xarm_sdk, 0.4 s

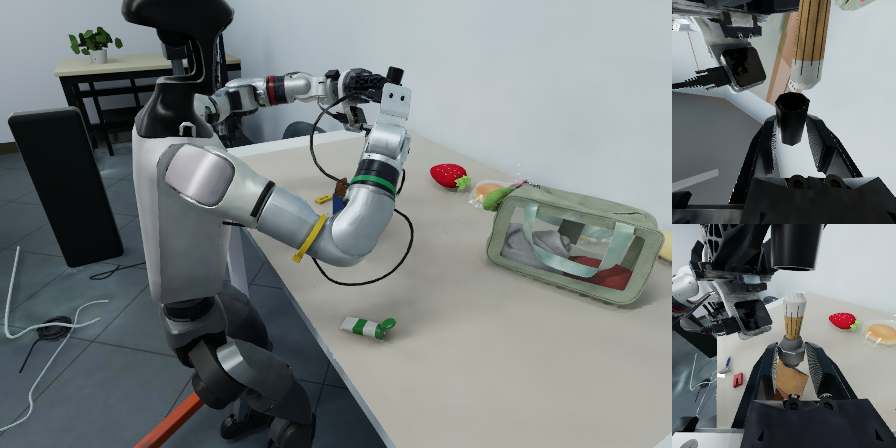R 355 5 242, 44 88 -21, 86 -47 -20, 30. L 380 15 333, 36 -91 18, 90 30 -32, 30. Camera -60 -638 483, 38 77 -50, 90 -45 0
right.set_servo_cartesian([355.4, 4.9, 241.8, -136.1, -73.4, 18.4])
right.set_gripper_position(311)
left.set_servo_cartesian([380.0, 15.4, 333.0, -61.2, 68.7, -131.2])
left.set_gripper_position(304)

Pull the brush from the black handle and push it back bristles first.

right.set_servo_cartesian([352.1, 4.8, 243.3, -131.6, -71.9, 14.1])
right.set_gripper_position(0)
left.set_servo_cartesian([380.1, 15.6, 332.9, -61.2, 68.7, -131.2])
left.set_gripper_position(0)
